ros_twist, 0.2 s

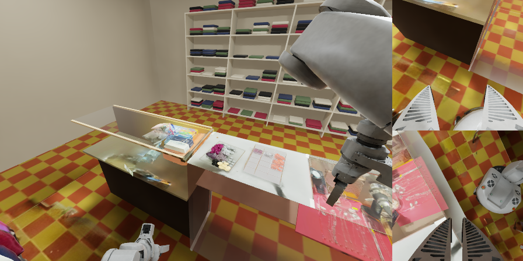R 418 -450 129, 0 0 -100, -57 82 0, 24. L 438 223 -248, 49 0 -87, -2 -100 -1, 119. Base. Head 0 30. Camera 55 23 610, 87 0 -49, 0 -100 0

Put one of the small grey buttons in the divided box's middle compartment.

right_twist: {linear: {x: 0.000, y: 0.000, z: 0.000}, angular: {x: 0.00, y: 0.00, z: 0.00}}
right_gripper: {position: 0.023}
left_twist: {linear: {x: 0.000, y: 0.000, z: 0.000}, angular: {x: 0.00, y: 0.00, z: 0.00}}
left_gripper: {position: 0.119}
cmd_vel: {linear: {x: 0.049, y: -0.010}, angular: {z: 0.07}}
head: {pan: 0.00, tilt: 0.00}
